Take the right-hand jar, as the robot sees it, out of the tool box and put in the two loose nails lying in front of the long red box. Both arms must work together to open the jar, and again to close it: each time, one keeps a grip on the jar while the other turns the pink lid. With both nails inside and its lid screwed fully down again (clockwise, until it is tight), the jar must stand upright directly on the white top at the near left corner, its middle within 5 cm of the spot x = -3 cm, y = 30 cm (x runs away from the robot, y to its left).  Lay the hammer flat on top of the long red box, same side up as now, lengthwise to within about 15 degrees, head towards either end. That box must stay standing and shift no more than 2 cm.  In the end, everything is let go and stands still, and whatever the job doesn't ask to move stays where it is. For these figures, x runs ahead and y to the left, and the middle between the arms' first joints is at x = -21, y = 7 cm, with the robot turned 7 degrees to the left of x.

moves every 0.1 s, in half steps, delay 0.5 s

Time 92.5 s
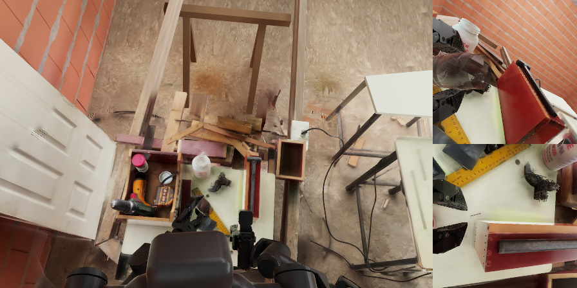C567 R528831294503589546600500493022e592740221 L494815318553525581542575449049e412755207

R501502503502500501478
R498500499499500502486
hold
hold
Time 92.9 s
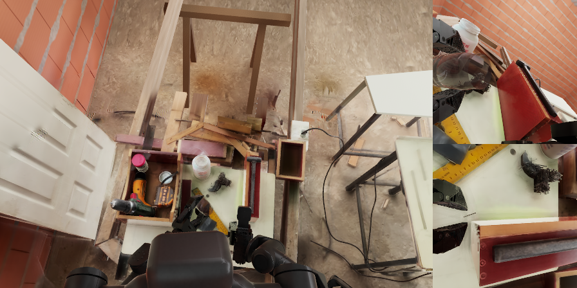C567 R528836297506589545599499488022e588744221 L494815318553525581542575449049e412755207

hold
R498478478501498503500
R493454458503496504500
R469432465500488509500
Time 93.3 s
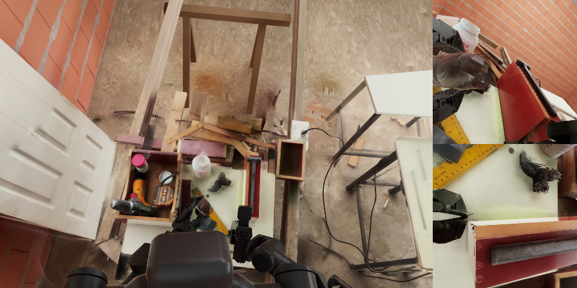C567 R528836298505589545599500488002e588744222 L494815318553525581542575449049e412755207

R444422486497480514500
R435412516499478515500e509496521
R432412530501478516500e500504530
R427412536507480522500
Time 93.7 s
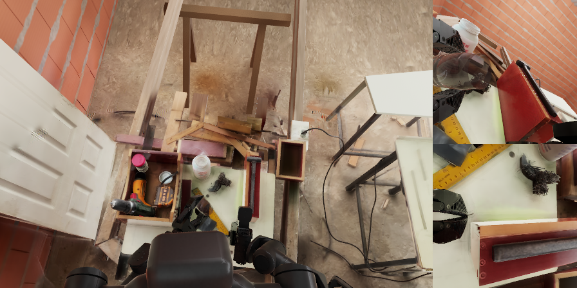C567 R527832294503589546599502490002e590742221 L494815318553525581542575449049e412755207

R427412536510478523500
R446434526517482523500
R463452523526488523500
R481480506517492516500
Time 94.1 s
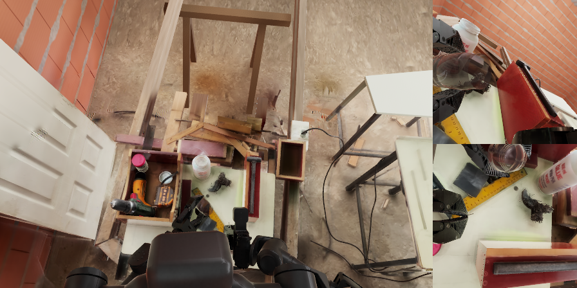C567 R516818292489590542599511503002e594739222 L494815318553525581542575449049e412755207

R490496497504494509500
R493498505503496506500
R494496511505496507500
R493496510505496507500
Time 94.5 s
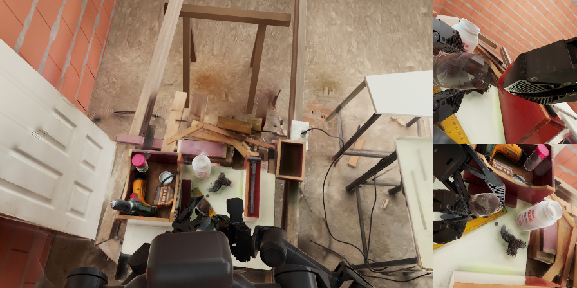C567 R501801300465579550594528521001e596738226 L494815318553525581542575449049e412755207

R499500506
hold
hold
hold
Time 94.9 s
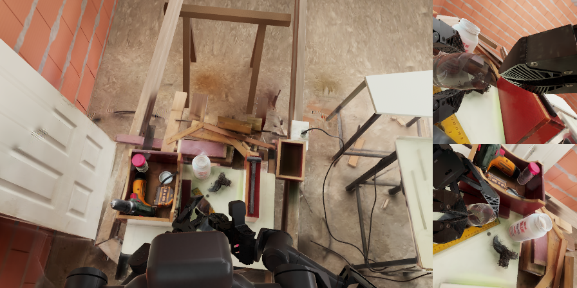C567 R499800300459575551591533526001e598735224 L494815318553525581542575449049e412755207

R494510508
R486518518
R482520522
R481518524
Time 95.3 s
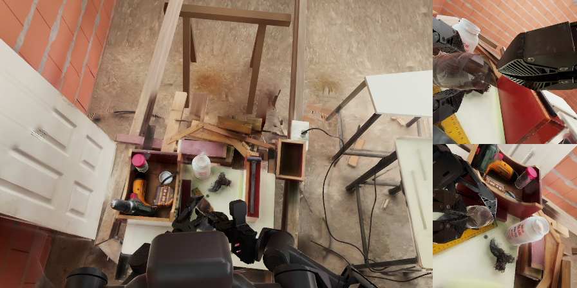C567 R498800300456573552590534527001e598736224 L494815318553525581542575449049e412755207

R486510513500500500514
R493502505500500500508
R497498501500500500505
hold
hold
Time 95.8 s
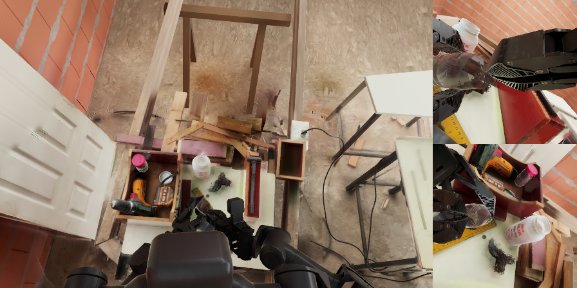C567 R496804304457574552590534527001e595738226 L494815318553525581542575449049e412755207

hold
R510484485
R525468470
R542488459489506494540
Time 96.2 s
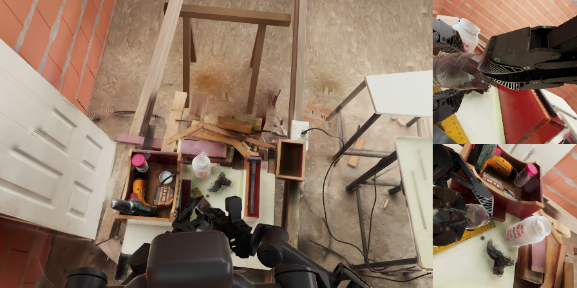C567 R495805305457573552590534527007e594739226 L494815318553525581542575449049e412755207

R552514453481512490540
R551528455477514488540
R552536457473516486540
R534524475484510492529e496504486
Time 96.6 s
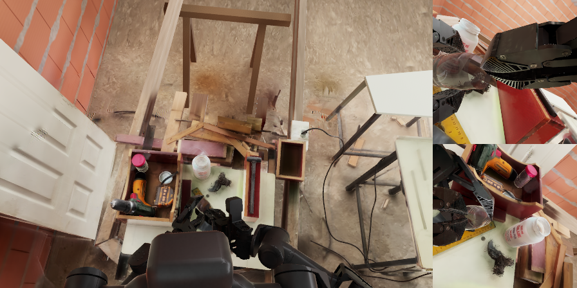C567 R497801302456573552590534527007e596737225 L494815318553525581542575449049e412755207

R533524477484512492517e494504486
R542532463477516488506
R529524475484510492500
R531524476484510492500
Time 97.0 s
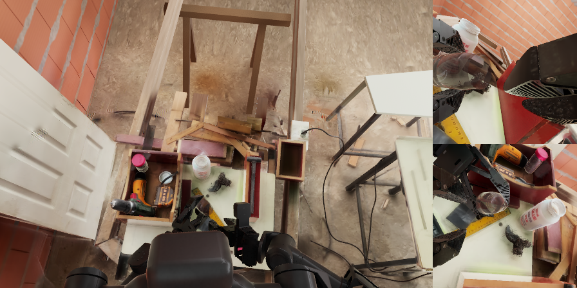C567 R507806293468585543595530512056e599734222 L494815318553525581542575449049e412755207

R544534464477516488500
R531524476484512492500
R531524476484512492500
R539530469479514489500
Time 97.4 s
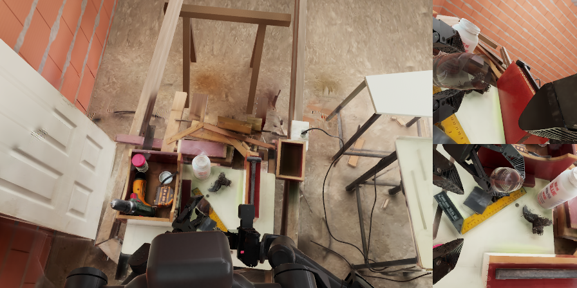C567 R514811287477591534597524501074e599734221 L494815318553525581542575449049e412755207

R533526477484512492500
R525522484486510493500
R525524482484510492500
R521522486488510493500
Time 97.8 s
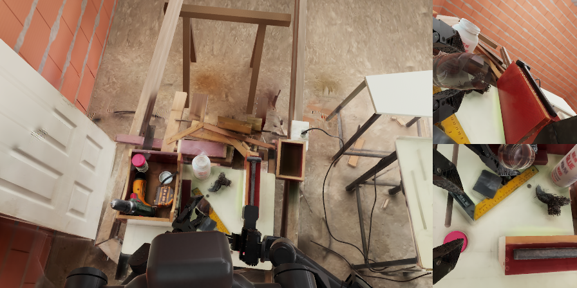C567 R521816281486596523598517490074e598734220 L494815318553525581542575449049e412755207

R515518488489508494500
R509512491492504498500
R503512499495504497500
R502512501495504497500
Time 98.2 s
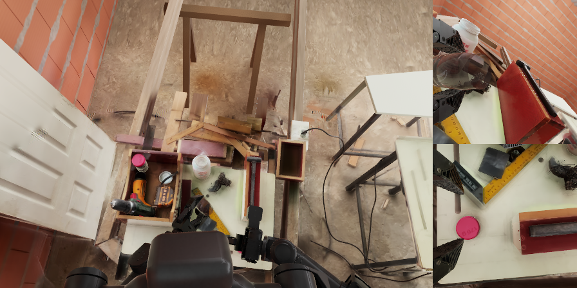C567 R527822276494599511598508480074e597736220 L494815318553525581542575449049e412755207

R500514500494504499500
R502514501495504497500
R502514501495504497500
R498514499495504497500e499504520
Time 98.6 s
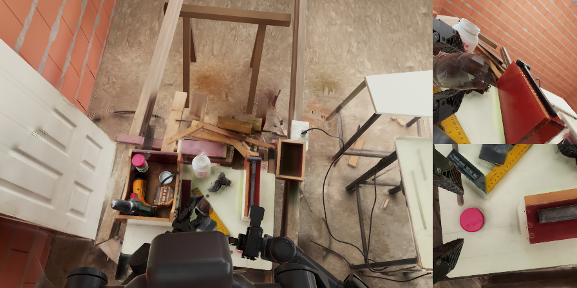C567 R530825274497600506597504476074e596737221 L494815318553525581542575449049e412755207

R502508501e505498521
R504502502
R505500503
hold
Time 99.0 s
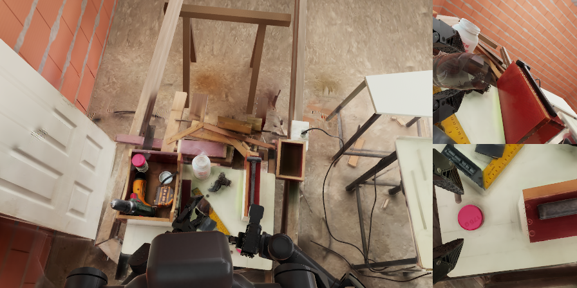C567 R530828274499600501596501473074e594739222 L494815318553525581542575449049e412755207

hold
hold
hold
hold
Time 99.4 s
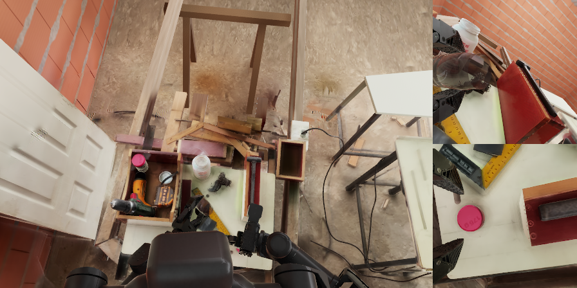C567 R530829274500600500596500472074e594739224 L494815318553525581542575449049e412755207

R501522498
R503542495
R501546494
R497542496
R496524498500500500467
R496506498500500500466
R496500500499500502473
R497500501499500502486
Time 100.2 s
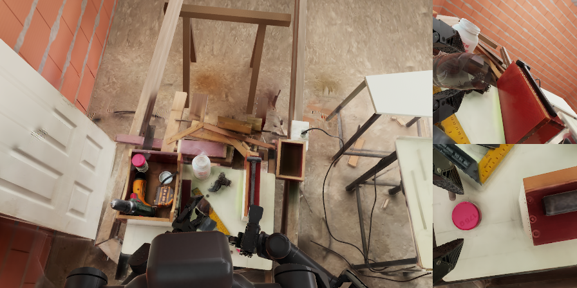C567 R531835273500600500596500472074e593740224 L494815318553525581542575449049e412755207

R499500502500500500486
R499498502500500500486
R494468503506500506490
R492438507511500510490
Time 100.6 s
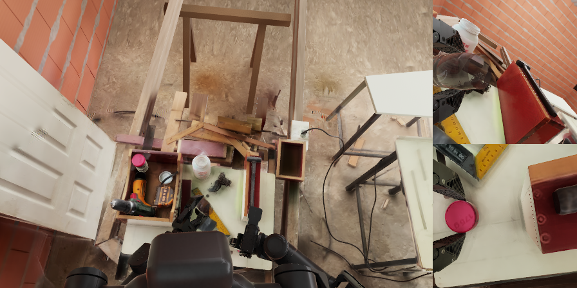C567 R531838273500600500596500472056e592741224 L494815318553525581542575449049e412755207

R474432520518500517490
R456440536525502520490
R444444541528502524490
R444446543527500526490
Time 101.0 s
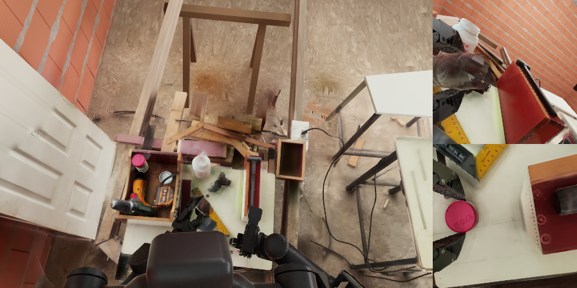C567 R530837273500600501596501472056e592741224 L494815318553525581542575449049e412755207

R444448543525500525490
R444448545528502524490
R443448544528502524490
R440450541525502525490
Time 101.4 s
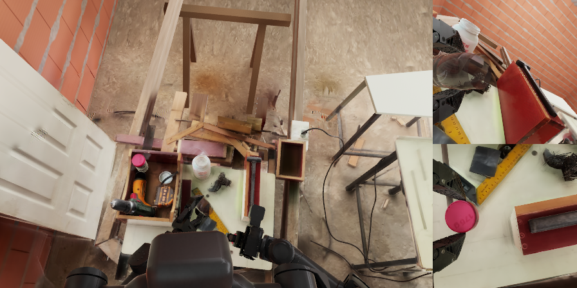C567 R523824280487598516595518473056e597736221 L494815318553525581542575449049e412755207

R441452543527502526490
R444454543527502526490
R463476523517502518490
R484494509509502509490
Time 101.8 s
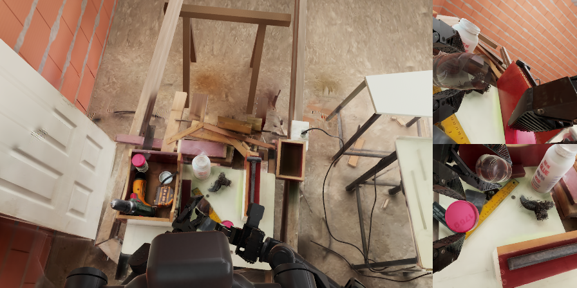C567 R509811292468586539588542480056e597735217 L494815318553525581542575449049e412755207

R491500504505500507490
R490498506507500508490
R494502506506502506490
R496504498
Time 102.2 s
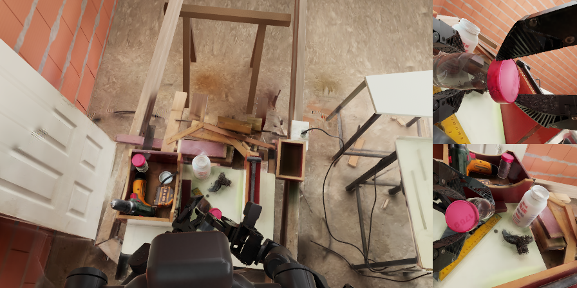C567 R500803300456572553580558488056e595736214 L494815318553525581542575449049e412755207

R499502497
hold
hold
R494510503
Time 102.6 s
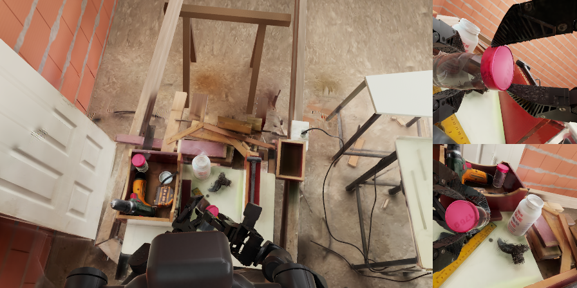C567 R497801302452566558577563491056e594737212 L494815318553525581542575449049e412755207

R489516508
R487516511
R488512510
R493506505
R494506503
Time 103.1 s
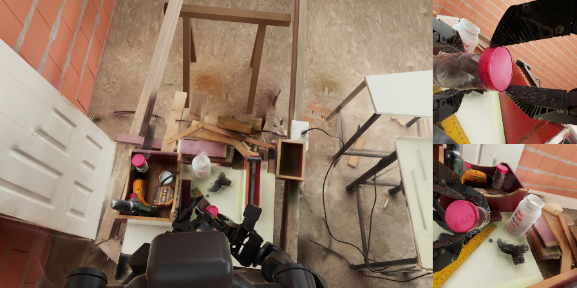C567 R497802302452566558576564491056e592738212 L494815318553525581542575449049e412755207

R493508505
R492510507
R491510509
R493508505
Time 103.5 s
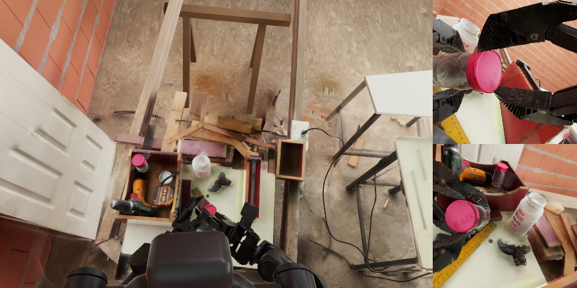C567 R495805304452566558576564491056e590740212 L494815318553525581542575449049e412755207

R496504503
hold
R500502500478528525490
R500502500457558552490
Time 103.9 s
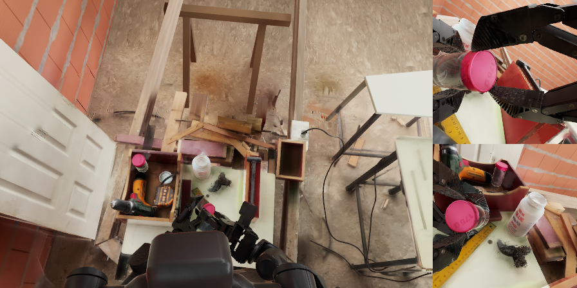C567 R494807306452566558576564491056e589741213 L494815318553525581542575449049e412755207

R501502498449570561490
R501502498448570561490
R501502498448570561490e402512425
R499502497449572561490e396506431
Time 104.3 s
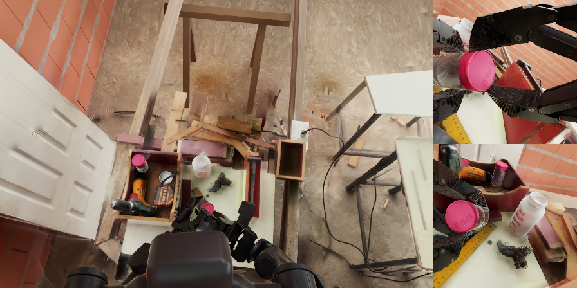C567 R493807306451566557570568481056e585743211 L493815318553525581542575449049e412755207

R499502497448572563490
R499502497447570562490
R501502498470540536490
R498500499493512510490e490500497
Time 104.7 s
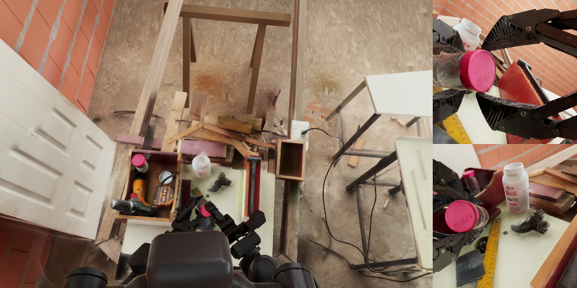C567 R493807306451566557522573435056e574745200 L493815318553525581542575449049e412755207

Re513502505
hold
hold
hold
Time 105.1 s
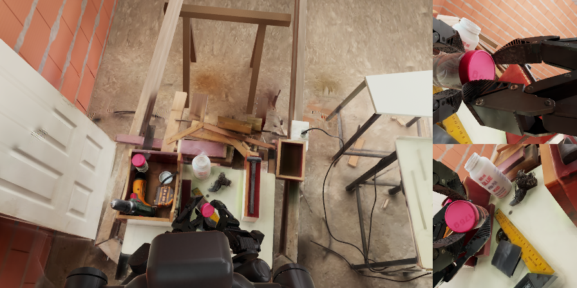C567 R493807306451565558458541419056e555746190 L493815318553526581542575449050e412755207

hold
R501502498498500499522
R501502498498500499522
R498500499500500500518
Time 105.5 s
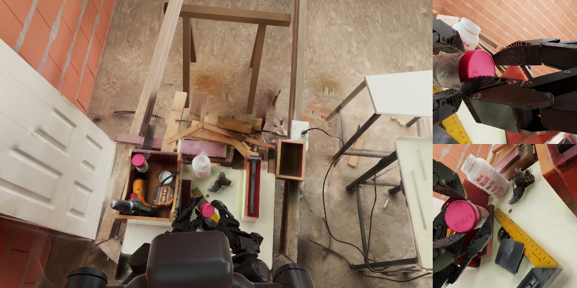C567 R493807306451565558457541419055e554746189 L493815318553525581542575449049e412755207

R500498500500500500508 L494508499
L494508499
L496506500
L496504498
L498504499
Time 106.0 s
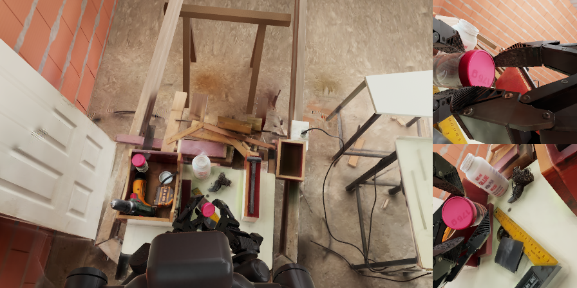C567 R493807305451566558457540419072e554746189 L494814318553524581543575449049e412755207

R511486492
R520470483
R530458473e555474482 L491498475496500495490
R536450467e569466480 L481498449488498489490
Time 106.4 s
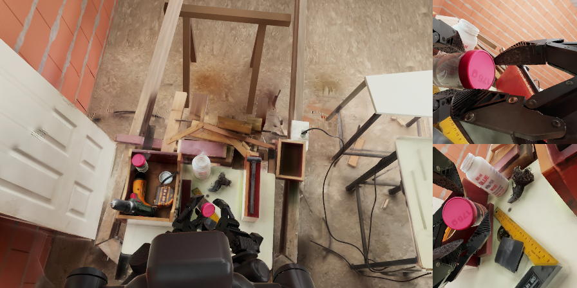C567 R493807306451566558457540419076e554745189 L494814318553525581543575449049e412755207

R527458474 L476500431482498486490
R519470481 L475498428482500486490
R518478483 L475496432484500487490
R510488489e531486501 L475498432484500487490
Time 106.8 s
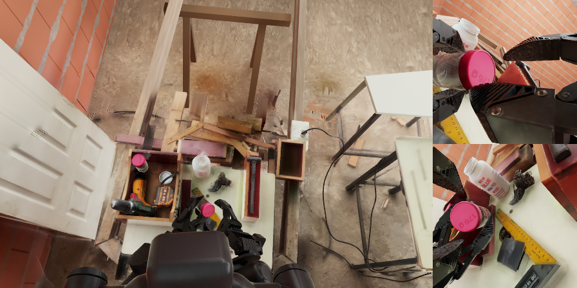C567 R497802303452566558456539419076e557743187 L493814317554525581544574448049e411754205

R505498496e529496509 L476498431483500484490
L473498431482500486490
L463500437482500486490
L456502443482498483490
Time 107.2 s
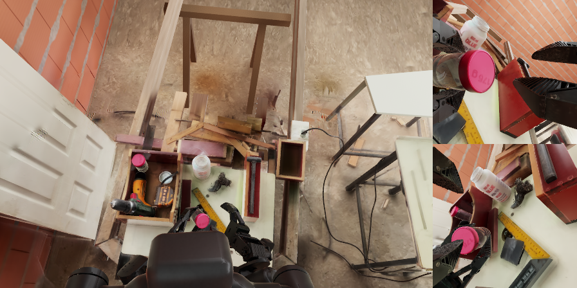C567 R501794299451565558457540419076e565738184 L488814303556529578551562440049e405748197

L456506454482498486490
Re514500507 L450510467482500486490
Re516500508 L437512478482500483490
L434518483483500489490
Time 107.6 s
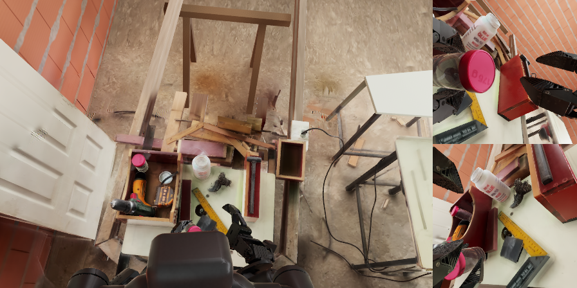C567 R502794298451566557458539419076e569737184 L483814291558532574556550434049e399742191

L435518490483500489490
L433518498482500486490
L427520505486500488490
L428518507486498488490
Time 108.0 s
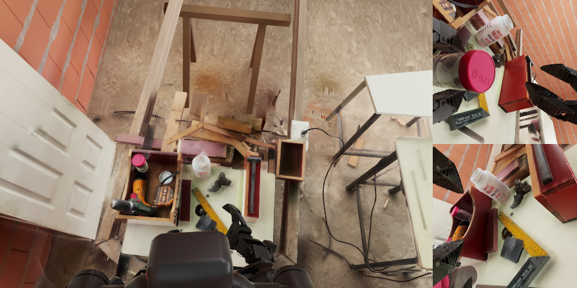C567 R502794298451566558457540419076e570737185 L472815283563535570563530429049e391736190

L427520509484498487490
L437516507487500491490
L451520508492500494490
L460524506494500494490
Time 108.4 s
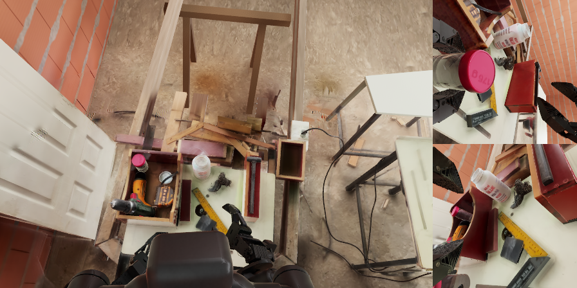C567 R502794298451566558457540419076e570737185 L459819281566537565565515426049e384733193

L472532506
L486534504
L498526504e526526502
L501516503
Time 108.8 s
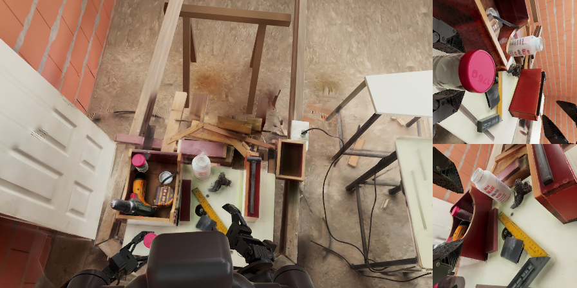C567 R502794298451566558457540419076e571737185 L446822282569537562566502425049e382733197

L499504506501498498531
L497500505501498498531
L500498504502500501527
L501500503502500501513
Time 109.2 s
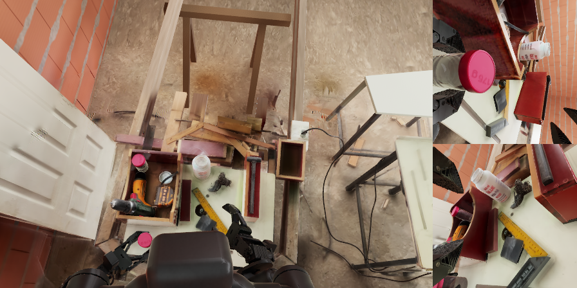C567 R502794298451566558457540419076e571737185 L443829282570538561566499425049e384736199

hold
L498498504
hold
hold
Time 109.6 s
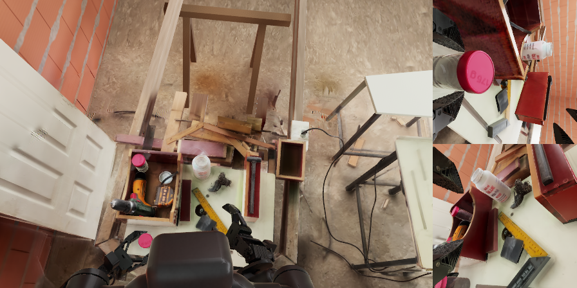C567 R502794298451566558457540419076e571737185 L443830282569538561566499425076e386738199

L484488487
L468476472
L464464465
Re509498505 L475460471
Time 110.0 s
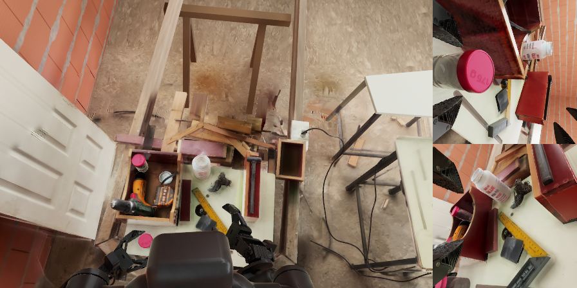C567 R502794298451566558457540419076e571737185 L443830282569538562566500425080e385737199

Re509498505 L484462475
L486470479
L493484487
L496486491
L498482492
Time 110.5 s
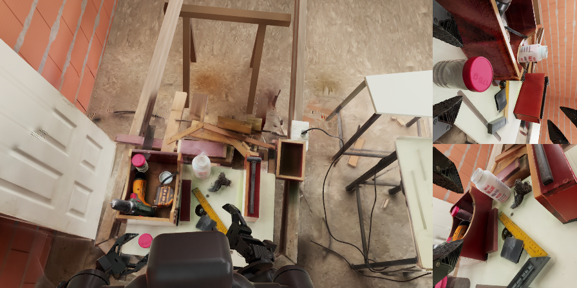C567 R502794298452566558457540419076e571737185 L437823278569537562567500426080e381731196

L496484491
L496488491
L497490494
L498490495
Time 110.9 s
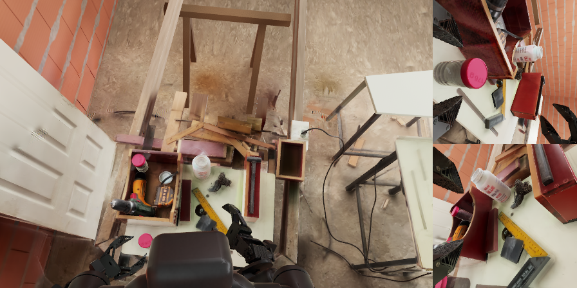C567 R502794298451566558457540419076e571737186 L435818276569537562567500426080e377726195

L498490495
L497490494
L497492496
L499496497
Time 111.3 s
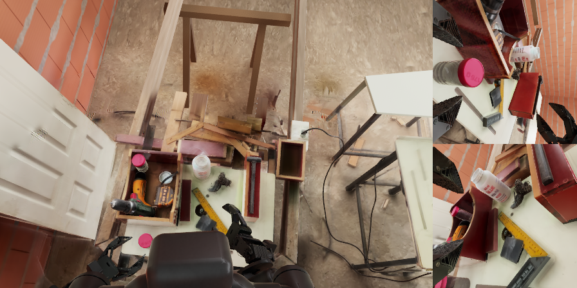C567 R502794298451566558457540419076e572737186 L434816275569537562567500426080e375723195

hold
hold
hold
hold
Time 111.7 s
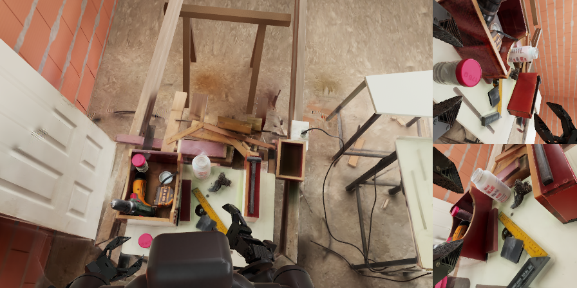C567 R502794298451566558457540419076e572737186 L433813274569537562567500426080e374721195

hold
hold
hold
hold
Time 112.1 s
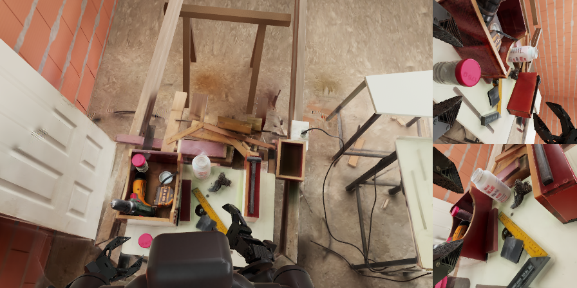C567 R502794298451566558457540419076e572737186 L433813274569537562567500425080e373720195

hold
hold
hold
hold
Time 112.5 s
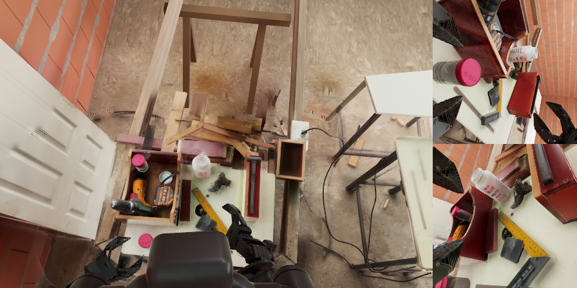C567 R502794298451566558457540419076e572737186 L433813274569537562567500425080e373720195

hold
hold
hold
hold
